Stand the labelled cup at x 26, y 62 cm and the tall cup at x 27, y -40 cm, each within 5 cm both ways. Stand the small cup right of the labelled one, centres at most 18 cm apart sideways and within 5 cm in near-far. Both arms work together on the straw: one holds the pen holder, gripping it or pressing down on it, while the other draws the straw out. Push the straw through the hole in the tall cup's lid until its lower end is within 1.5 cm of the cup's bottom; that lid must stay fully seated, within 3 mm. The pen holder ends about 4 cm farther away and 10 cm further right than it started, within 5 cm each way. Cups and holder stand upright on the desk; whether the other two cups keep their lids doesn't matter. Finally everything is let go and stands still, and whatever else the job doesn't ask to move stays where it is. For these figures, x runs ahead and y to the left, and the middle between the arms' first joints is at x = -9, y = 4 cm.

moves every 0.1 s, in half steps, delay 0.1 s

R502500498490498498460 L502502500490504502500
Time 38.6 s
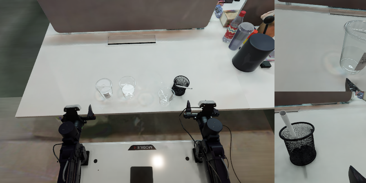C561 R575690338496518598600506503087 L423694334497524597600494505088

R504498498478496495460 L506502500482510503500
R504492502468492493461 L526494507486524505500
R504492506464488490479 L545492512492536506500
R507492516460486490492 L555490519502542504500
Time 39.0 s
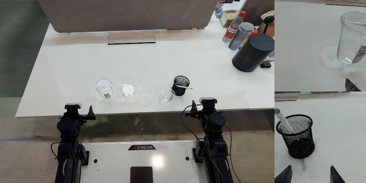C561 R576689338495534594600504504039 L425695334505534594600495497088

R507492522460486490500 L557488523510544504500
R511488533460486490500 L551496528512544505500
R512486539460486490500 L545508532510544504500
R516484551460484490500 L530516533510540502500
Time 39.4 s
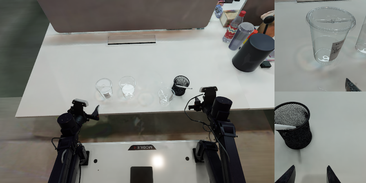C561 R579687344492558581599500510035 L435697339529535589595496470088

R517484557460484490500 L522516533510536502500
R513488559460484492500 L513502521510524504500
R509488556460484492500 L506488510510512504500
R502494550458484490500 L502488504508504502500
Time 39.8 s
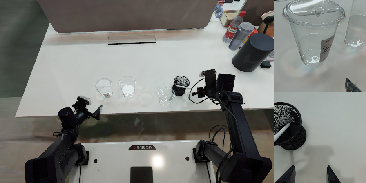C561 R582684356489578562598498519035 L438701343545534583589497454088

R494498546458486490500 L502494502
R482506539456486490500 L502496500
R476508535456488490500
R469512525460490492500
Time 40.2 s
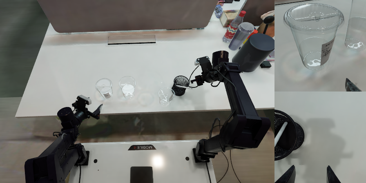C561 R581683368490591539596498529035 L438701344545532583588498453088

R467512513466492492500
R472512505472494495500
R480508501480496495500
R484506499484498497500
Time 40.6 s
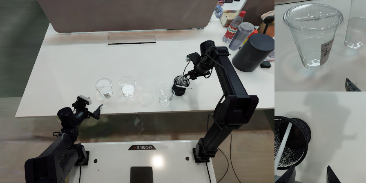C561 R575686372493598521594499535035 L439700344545532583588499453088

R486504499486498497500
R488504499488500497500
R488504497488500497500
R488504499488498497500
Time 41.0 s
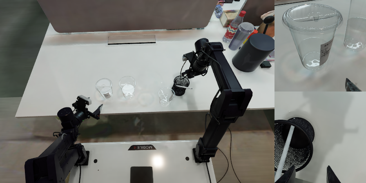C561 R572687374495599514593500537035 L439700344545532583588499452088

R486504499488498497500
R490502496490500500500
R496500492494500500500
R500498492
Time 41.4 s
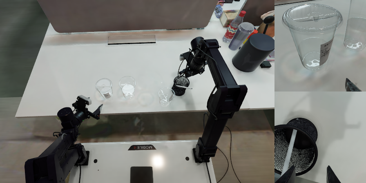C561 R570688375496600509593500538035 L439700344545532583588499452088

R500498494
R500498494
R500498494
R500498494
R500498494
R500498496
